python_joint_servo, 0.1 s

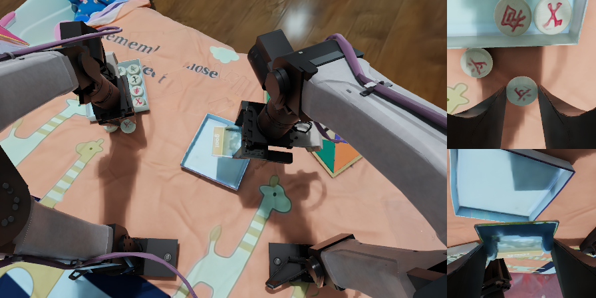R joints 24 88 63 -61 -10 115, 241 -32 135, 0 19 -98, -100 2 0, 70. L joints 10 98 59 -34 -3 -7, 319 263 66, 28 10 -96, 30 -95 -1, 35. Camera 49 -11 601, 35 3 -94, 4 -100 -2
right.servo_j([0.422, 1.529, 1.096, -1.058, -0.174, 2.012])
right.gripper.move(0.070)
left.servo_j([0.169, 1.711, 1.037, -0.599, -0.049, -0.126])
left.gripper.move(0.035)

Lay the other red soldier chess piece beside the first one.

right.gripper.move(0.064)
left.servo_j([0.176, 1.709, 1.055, -0.604, -0.041, -0.114])
left.gripper.move(0.028)
